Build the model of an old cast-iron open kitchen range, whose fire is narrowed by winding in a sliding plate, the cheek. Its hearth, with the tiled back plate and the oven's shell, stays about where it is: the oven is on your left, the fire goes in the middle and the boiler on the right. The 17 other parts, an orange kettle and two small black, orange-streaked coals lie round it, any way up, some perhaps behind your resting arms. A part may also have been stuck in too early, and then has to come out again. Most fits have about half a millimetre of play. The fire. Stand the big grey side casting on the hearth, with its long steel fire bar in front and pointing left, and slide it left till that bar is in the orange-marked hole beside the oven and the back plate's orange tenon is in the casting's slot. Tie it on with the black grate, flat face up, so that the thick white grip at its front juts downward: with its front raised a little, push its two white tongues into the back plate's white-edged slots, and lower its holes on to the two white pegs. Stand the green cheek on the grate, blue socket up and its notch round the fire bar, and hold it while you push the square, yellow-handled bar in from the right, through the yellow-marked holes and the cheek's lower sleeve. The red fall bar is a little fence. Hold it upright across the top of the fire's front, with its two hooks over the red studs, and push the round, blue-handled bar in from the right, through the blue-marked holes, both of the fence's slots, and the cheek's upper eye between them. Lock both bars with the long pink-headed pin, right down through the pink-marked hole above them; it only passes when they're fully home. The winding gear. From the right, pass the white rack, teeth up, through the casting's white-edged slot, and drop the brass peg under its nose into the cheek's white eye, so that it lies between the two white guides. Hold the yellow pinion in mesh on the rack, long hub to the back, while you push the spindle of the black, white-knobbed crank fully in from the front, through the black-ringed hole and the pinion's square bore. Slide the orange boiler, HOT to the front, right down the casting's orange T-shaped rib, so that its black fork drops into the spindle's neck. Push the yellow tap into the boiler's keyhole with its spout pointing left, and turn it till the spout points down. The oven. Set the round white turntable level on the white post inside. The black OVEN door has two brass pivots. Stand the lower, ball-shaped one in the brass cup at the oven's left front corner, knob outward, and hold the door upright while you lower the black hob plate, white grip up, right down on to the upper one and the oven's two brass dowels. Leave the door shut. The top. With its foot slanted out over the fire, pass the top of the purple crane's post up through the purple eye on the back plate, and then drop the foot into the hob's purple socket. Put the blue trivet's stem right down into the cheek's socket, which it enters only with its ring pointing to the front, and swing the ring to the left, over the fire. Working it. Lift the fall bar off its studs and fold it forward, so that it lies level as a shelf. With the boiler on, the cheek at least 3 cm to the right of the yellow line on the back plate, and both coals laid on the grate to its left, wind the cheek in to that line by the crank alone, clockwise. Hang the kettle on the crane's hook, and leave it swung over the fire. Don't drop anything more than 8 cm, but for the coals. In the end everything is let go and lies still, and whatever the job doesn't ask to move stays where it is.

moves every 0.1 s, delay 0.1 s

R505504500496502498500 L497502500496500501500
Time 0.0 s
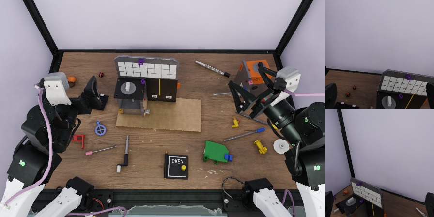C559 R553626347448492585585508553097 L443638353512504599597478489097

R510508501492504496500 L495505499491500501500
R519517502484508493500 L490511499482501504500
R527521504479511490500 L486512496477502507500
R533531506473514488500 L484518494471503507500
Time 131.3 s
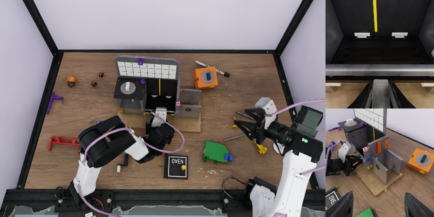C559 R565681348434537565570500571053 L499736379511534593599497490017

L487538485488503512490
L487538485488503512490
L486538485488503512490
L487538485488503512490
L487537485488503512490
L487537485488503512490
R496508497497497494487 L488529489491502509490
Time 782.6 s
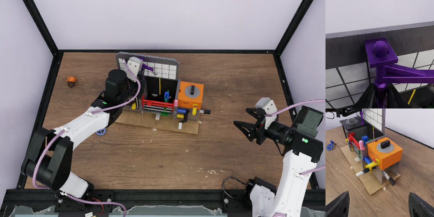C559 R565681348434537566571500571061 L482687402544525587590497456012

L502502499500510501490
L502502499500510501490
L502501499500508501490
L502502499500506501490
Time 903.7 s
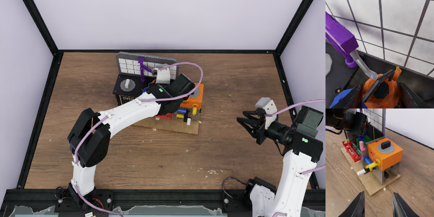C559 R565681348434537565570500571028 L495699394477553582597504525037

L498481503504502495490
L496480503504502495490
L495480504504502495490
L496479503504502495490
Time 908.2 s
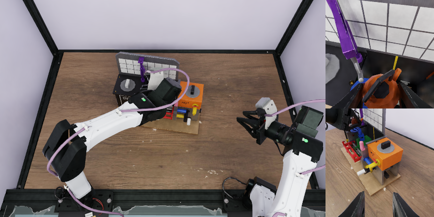C559 R565681348434537565570500571028 L493694387496552585600498506037

L505504503
L503504502
L503503502
L502503502
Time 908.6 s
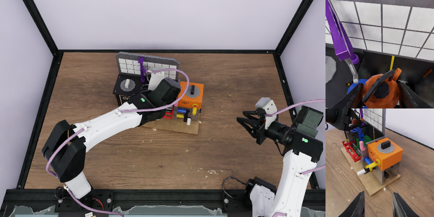C559 R565681348434537565570500571028 L494694387498552585600498503037

L502503502
L502503502
L502503502
L502503502
L502503502
L501503501
L501503501
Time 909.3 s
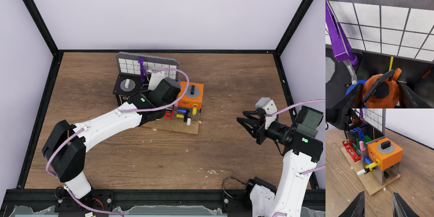C559 R565681348434537565570500571028 L494694388499552585600497503037

L501503501
L501503501
L501503501
L501503501
L501503501
L501503501
L501503501
L501503501
L501503501
L501503500
L501501500
hold
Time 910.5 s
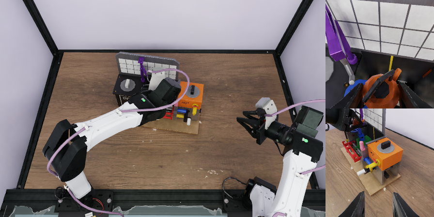C559 R565681348434537565570500571028 L495694388499553585600498503037

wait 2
L501500496500506499490
L502500493499511499490
L500500490500516499490
L498492489501518498490
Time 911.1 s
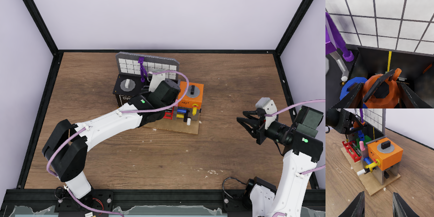C559 R565681348434537565570500571028 L495697387503554584600499498037

L495491488501515499490
L496491491501512499490
L499491493501508499490
L498491497502505499490
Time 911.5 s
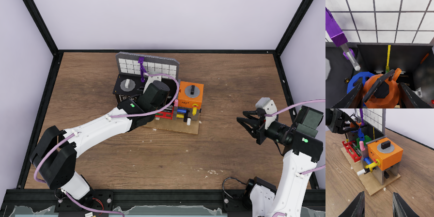C559 R565681348434537565570500571028 L493697385513555583599499485037

L496490500502502499490
L493490502503501499490
L492490502503500498490
L495490500503500498490
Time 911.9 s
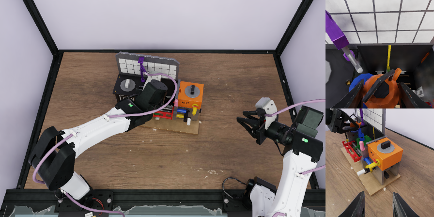C559 R565681348434537565570500571028 L492697386514555583599500483037

L497490498502501498490
L498490497
L498490497502501498490
L498490497502501498490
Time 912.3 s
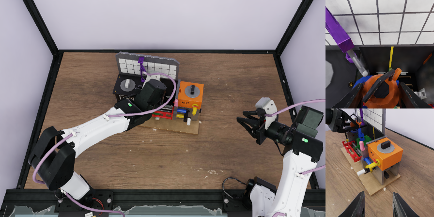C559 R565681348434537565570500571028 L492697386514554583599500483037

L498490497502501498490
L498490497502500498490
L498490497502500498490
L498490497502500497490
L498490497502500497490
L498490497502500497490
L498490497502500497490
L498490497502500497490
L498491498502500498490
L499494499
hold
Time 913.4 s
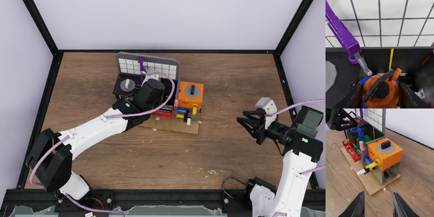C559 R565681348434537565570500571028 L491695386515553584599499483037

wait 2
L499503502
L497504505
L496506507
L497506508499501501490
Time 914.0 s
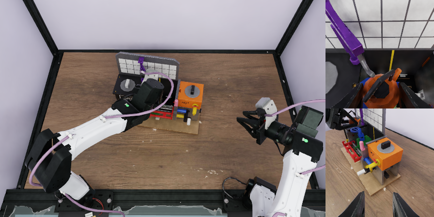C559 R565681348434537565570500571028 L490694386515552584599498484037

L499506508
L500507508
L499502508500502501490
L499498508501502500490
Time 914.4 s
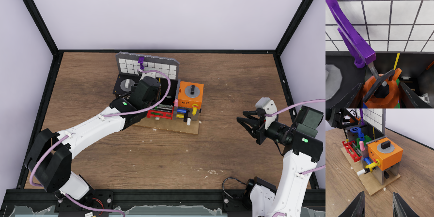C559 R565681348434537565570500571028 L489694388515552584599498484037

L500499506
L502500504
L503501502
L503501502
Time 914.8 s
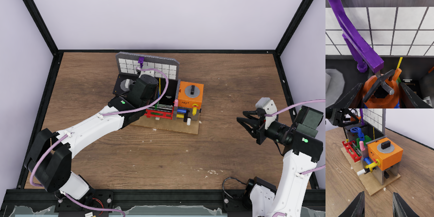C559 R565681348434537565570500571028 L488694390516551584599497483037

L502501502
L502501502
L502501502
L502501502
L502501502
L502501502
L502501502
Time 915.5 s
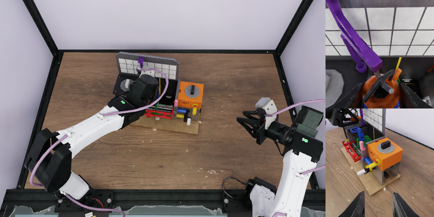C559 R565681348434537565570500571028 L488694390516551584598497482037

L502501502
L501501501
L501501502
L501501501
L501501502
L501501501
L501501501
L501501501
L501501501
L501501502
L501501501
hold
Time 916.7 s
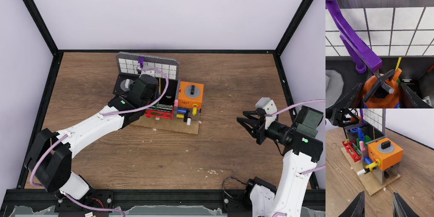C559 R565681348434537565570500571028 L488694390517551584598498482037

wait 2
L501511499498501501490
L501519497496502501490
L501520496496502501490
L500520496496502501490
L500516497497501501490
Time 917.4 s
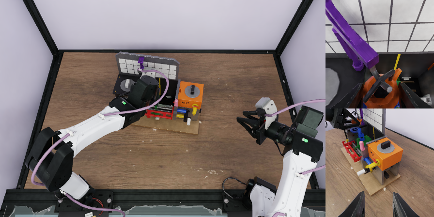C559 R565681348434537565570500571028 L489697389518553583598498481037

L501514499497501500490
L501515499497501500490
L503509498497498500490
L506503498498494500490
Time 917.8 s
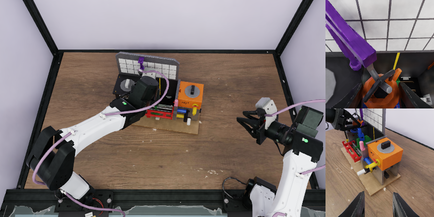C559 R565681348434537565570500571028 L489698390519553583598497480037

L506502498498491500490
L504502499498488501490
L500500501499487501490
L498499502500487500490
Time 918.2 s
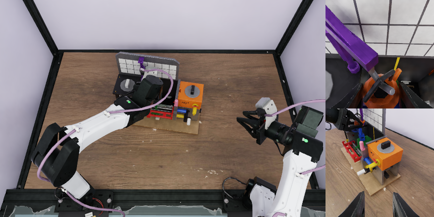C559 R565681348434537565570500571028 L491698392513552584599496486037

L496498501500490500490
L495498499500492500490
L494499498500494501490
L495500497499495501490
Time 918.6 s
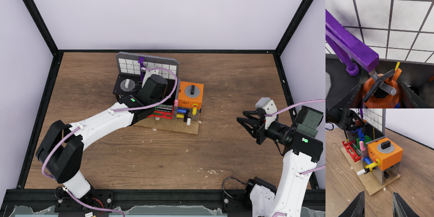C559 R565681348434537565570500571028 L491697393509552585600495492037

L495500497499495502490
L495500497499495502490
L495500497499495502490
L496501497499496502490
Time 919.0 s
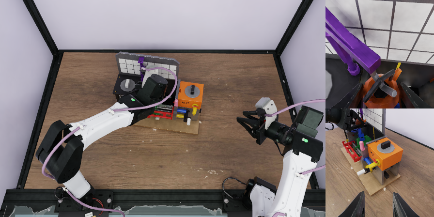C559 R565681348434537565570500571028 L491697393508552585600495493037

L497501497499496501490
L497501497499496501490
L497501497499496501490
L497501497499496502490
L497501497499496502490
L497501497499497502490
L497501497
